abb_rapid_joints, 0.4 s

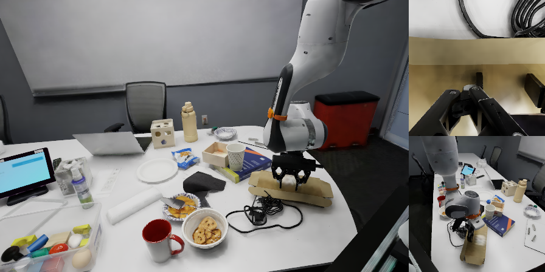R joints 10 30 -6 -147 39 176 22, 400 -27 61, 0 0 -100, 83 55 0, 54. Camera 12 591 615, 77 -49 -42, -56 -82 -8
MoveAbsJ [10.2,29.6,-5.7,-147.3,38.9,175.8,22.2], vmax, fine, tool0;
g_MoveTo 53.7;

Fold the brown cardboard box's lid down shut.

MoveAbsJ [10.2,30.5,-5.7,-146.5,39.2,175.9,21.7], vmax, fine, tool0;
g_MoveTo 53.3;
